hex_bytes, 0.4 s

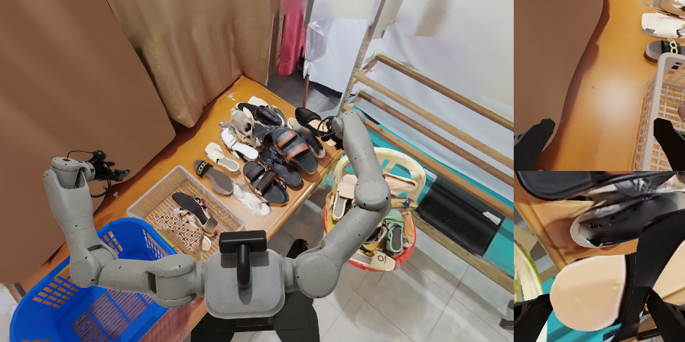R 319 1116 742, 0 93 37, -37 -35 86, 71. L -579 1049 563, 25 81 53, 89 1 -45, 82. Camera 1349, -2 89 46, 100 2 0

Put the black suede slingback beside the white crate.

9577847B78508637C1A08800800800800800800000
